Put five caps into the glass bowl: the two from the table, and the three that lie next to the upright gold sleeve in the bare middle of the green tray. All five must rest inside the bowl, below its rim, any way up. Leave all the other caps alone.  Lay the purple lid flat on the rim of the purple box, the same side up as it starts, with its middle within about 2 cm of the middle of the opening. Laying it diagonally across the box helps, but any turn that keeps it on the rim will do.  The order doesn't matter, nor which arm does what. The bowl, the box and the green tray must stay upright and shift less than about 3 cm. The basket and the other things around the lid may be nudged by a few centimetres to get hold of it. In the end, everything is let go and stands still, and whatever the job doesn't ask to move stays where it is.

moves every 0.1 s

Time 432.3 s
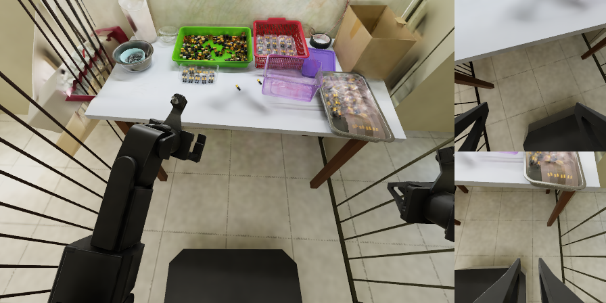C560 R591607291502575566600500497020e595591183 L471618328521579557594501465100e434608232

B520501500
B520501500
B520501500
B521501500
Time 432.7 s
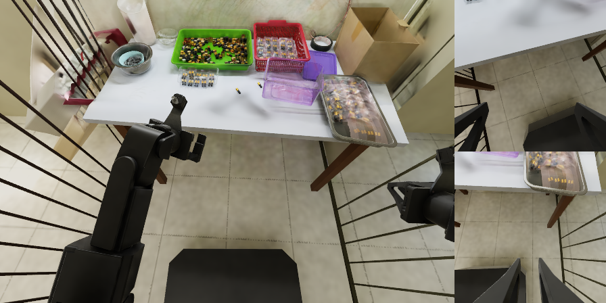C560 R593607290503575566600500496020e596590182 L474617328522579557593501464100e435608232

B521501500
B521501500
B521501500
B521501500
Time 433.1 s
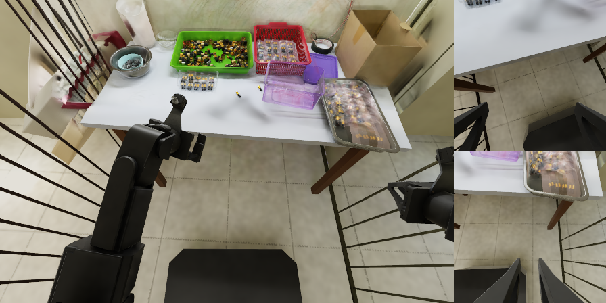C560 R592606292503575566600500495020e595589184 L473617331522579557593501463100e434607235

B520501500
B520501500
B520501500
B520501500
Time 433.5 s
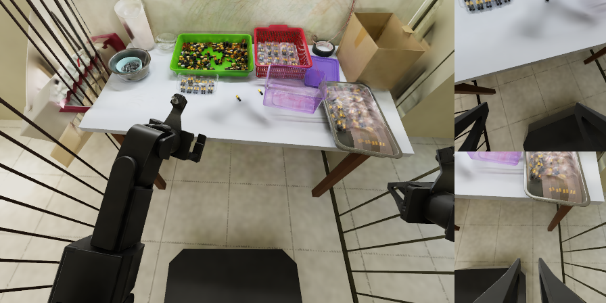C560 R589610288502575566600500497020e594594180 L469621325521579557594501465100e432611229

B521501500
B521501500
B521501500
B521501500
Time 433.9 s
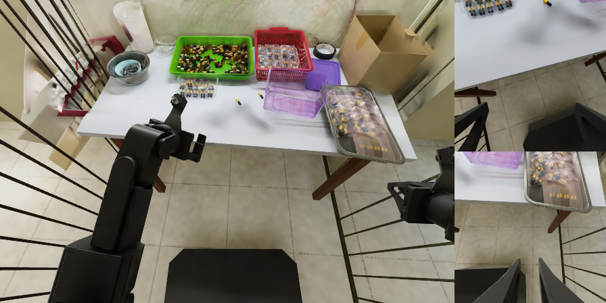C560 R589606288503575566600500495020e591590180 L470617328522579557593501463100e430607232

B520501500
B520501500
B520501500
B520502500
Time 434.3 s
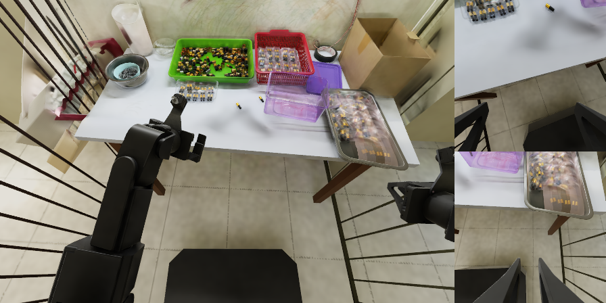C560 R592606290502575566600500497020e595590182 L472617328521579557593501464100e434607231

B521502500
B521502500
B521501500
B521501500
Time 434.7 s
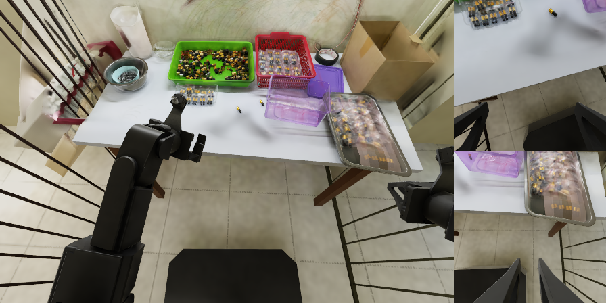C560 R593609289503575566600500496020e596593181 L473620327522579557593501464100e436610231

B520501500
B520501500
B520501500
B520501500
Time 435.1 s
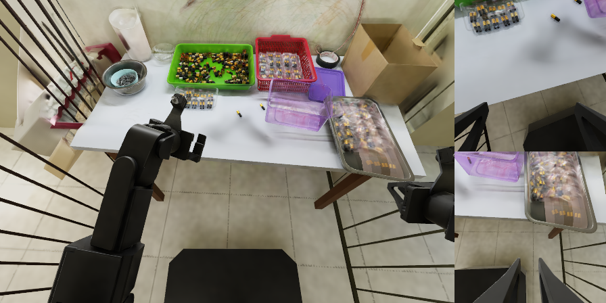C560 R590605290503575566600500496020e593588182 L470615329522579557593501463100e432606232

B521501500
B521501500
B521501500
B521501500
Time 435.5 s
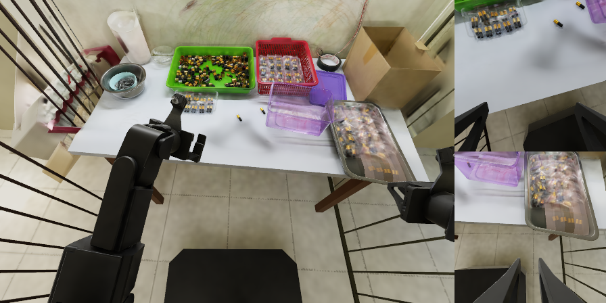C560 R590606292502575566600500496020e594590184 L471617330522579557593501464100e433607234

B520501500
B520501500
B520501500
B520501500
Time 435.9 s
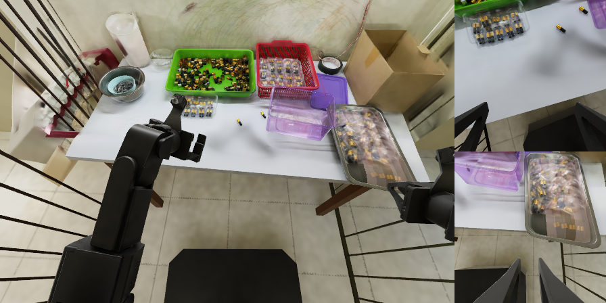C560 R591605291502575566600500497020e595589182 L471616328522579557593501464100e434606232

B521502500
B521502500
B521502500
B521501500
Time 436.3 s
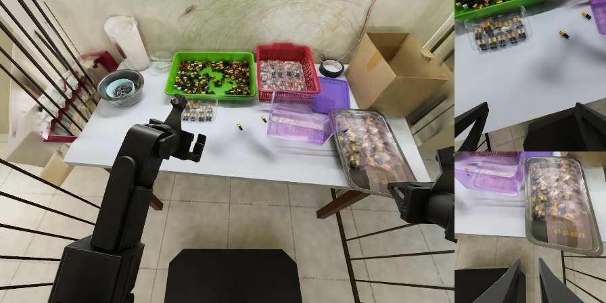C560 R592612287503575566600500495020e595595179 L473622326522579557593501463100e434613230

B521501500
B520501500
B520501500
B520501500
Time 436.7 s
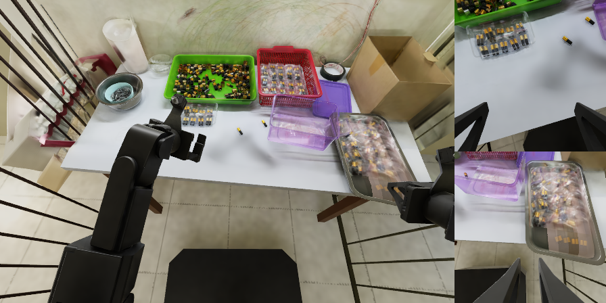C559 R591605291502575566600500497020e595588183 L471615329521579557593501464100e433606233

B520501500
B521501500
B521501500
B521501500
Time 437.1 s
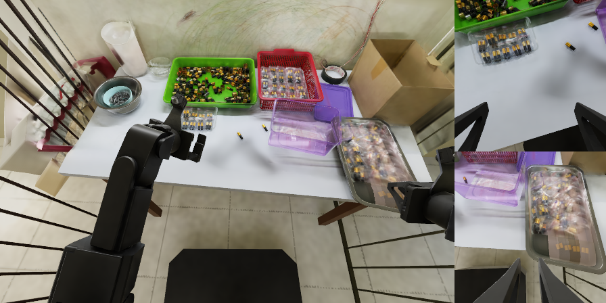C560 R590608291503575566600500496020e593591182 L471618330522579557593501463100e432609234

B521501500
B520501500
B520501500
B520502500
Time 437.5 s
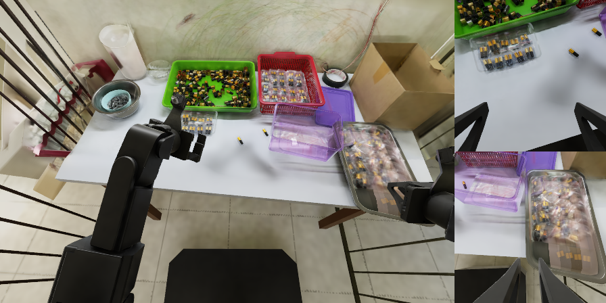C560 R596604289503575566600500496020e600587181 L477614327522579557593501464100e439605231

B520502500
B521502500
B521501500
B521501500
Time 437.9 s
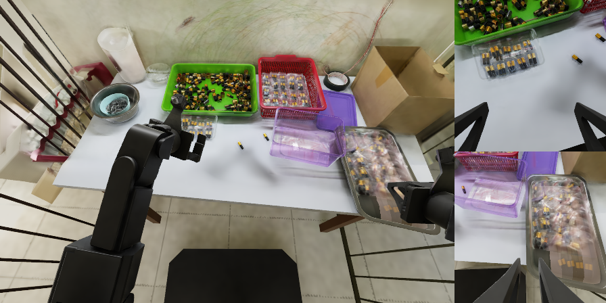C560 R595602294503575566600500496020e598585186 L476613332522579557593501464100e438603236

B521501500
B520501500
B520501500
B520501500
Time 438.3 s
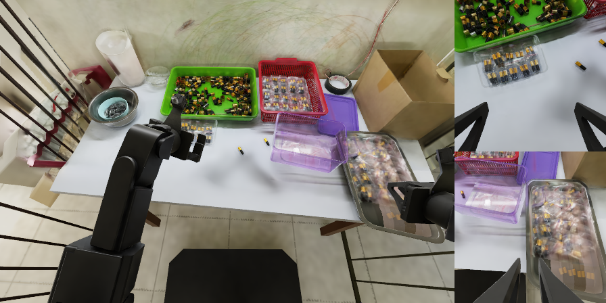C560 R591609289502575566600500497020e595593181 L471620327521579557593501464100e434610230

B520501500
B521501500
B521501500
B521501500
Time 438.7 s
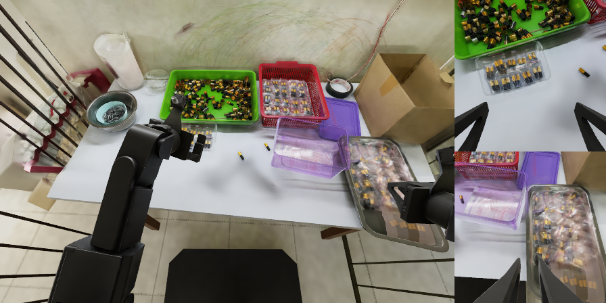C560 R590607289502575566600500496020e594591181 L471618327522579557593501464100e433608231

B521501500
B520501500
B520501500
B520501500
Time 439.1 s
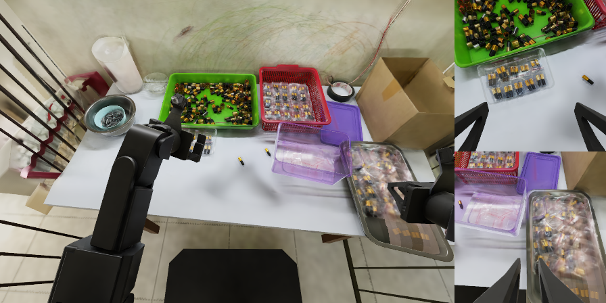C560 R592607289502575566600500497020e596591181 L472618327521579557593501464100e435608230

B520502500
B521502500
B521502500
B521501500
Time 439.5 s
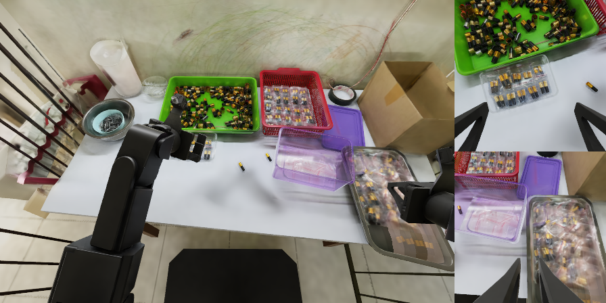C559 R593606291503575566600500495020e595589182 L474616330522579557593501463100e435607234

B521501500
B521501500
B520501500
B520501500
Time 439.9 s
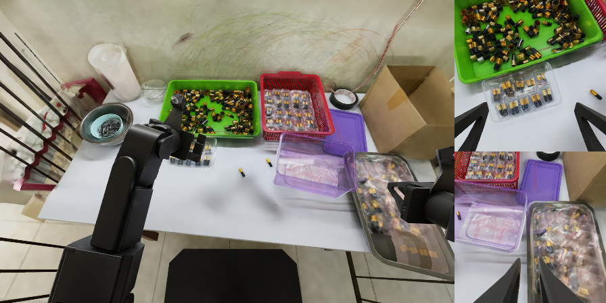C560 R592607289503575566600500496020e596590181 L473617327522579557593501464100e435608231

B520501500
B520501500
B521501500
B521501500
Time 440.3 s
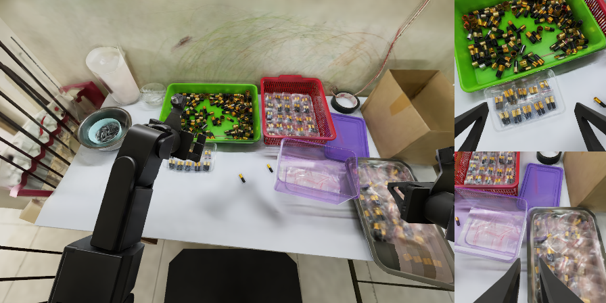C559 R591607289502575566600500497020e595590181 L471617327521579557594501465100e434608230

B521501500
B521501500
B520501500
B520501500
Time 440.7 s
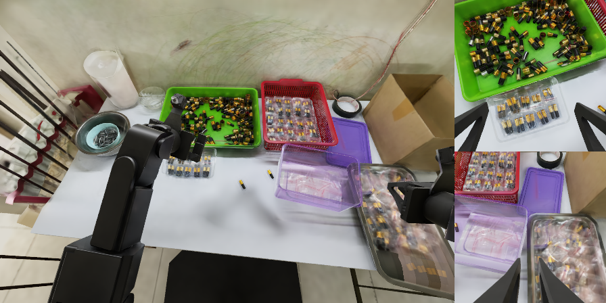C560 R591607287503575566600500496020e594590179 L472617326522579557593501464100e433607230

B520502500
B520502500
B521502500
B521501500
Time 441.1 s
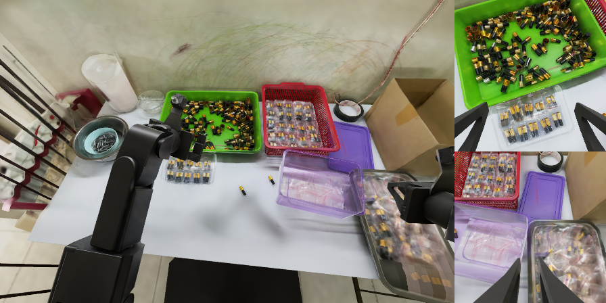C560 R592606291502575566600500496020e595589183 L472617329522579557593501464100e434607232

B521501500
B521501500
B520501500
B520501500
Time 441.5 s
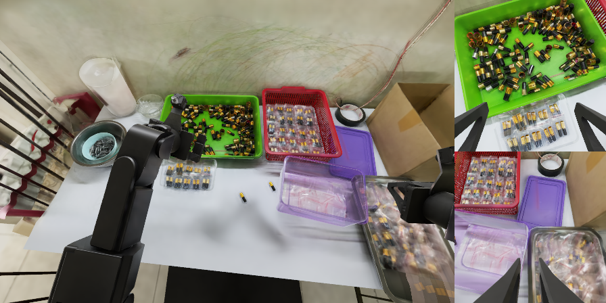C559 R592607290502575566600500497020e595590182 L472618328521579557593501464100e434608232

B520501500
B520501500
B521501500
B521501500
